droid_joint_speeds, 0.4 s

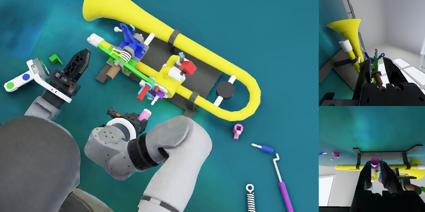R joints -98 -20 117 -28 -51 57 84, 267 -19 80, 67 -11 -74, 17 99 1, 17. L joints -1 14 2 -12 -93 9 -11, 337 148 148, 96 -20 20, -23 -12 97, 27. Camera 6 -175 949, 33 14 -93, 40 -92 0

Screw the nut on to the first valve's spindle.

[-0.10, 0.08, 0.13, 0.02, 0.13, 0.12, -0.11, 1.00, 0.00, -0.06, 0.07, 0.00, 0.05, 0.08, 0.01, 0.68]
